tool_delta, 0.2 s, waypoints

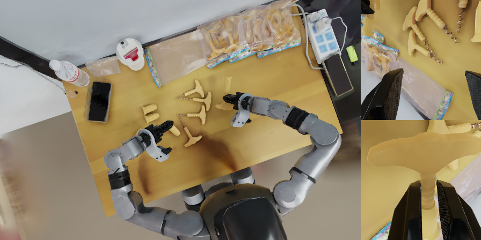R 181 898 121, -49 83 26, -86 -52 5, 12. L -41 839 12, 57 71 40, -62 70 -36, 54. Camera 978, 1 100 4, 100 -1 0

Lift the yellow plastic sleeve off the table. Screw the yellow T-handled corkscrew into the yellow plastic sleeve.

R495487502511491519488 L498503506494502494499
